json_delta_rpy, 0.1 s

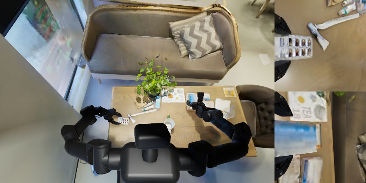R 522 -411 75, 64 -3 -77, -5 -100 0, 86. L 362 229 13, -7 -65 -76, -99 11 -1, 59. Camera -82 37 1398, 47 3 -88, 3 -100 -2

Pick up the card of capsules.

{"right": {"position": {"x": -4.1, "y": 0.6, "z": 6.9}}, "left": {"position": {"x": -0.6, "y": 0.4, "z": 7.8}, "grip": 0.44}}
